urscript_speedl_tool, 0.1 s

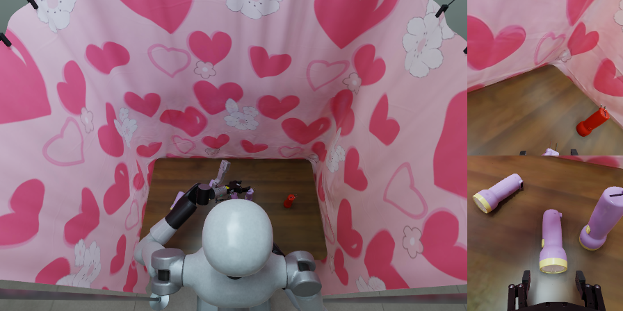R 48 1308 405, -26 60 76, 95 1 32, 62. L 57 1191 526, 75 52 42, 64 -41 -65, 61. Camera 1364, 0 86 51, 100 0 0

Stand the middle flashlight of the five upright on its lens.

speedl(in_tool([0.003, -0.001, 0.096, 0.00, 0.00, 0.00]), a=5) # right
rq_move(27) # right
speedl(in_tool([0.006, 0.005, 0.000, -0.01, 0.01, -0.03]), a=5) # left
rq_move(29) # left
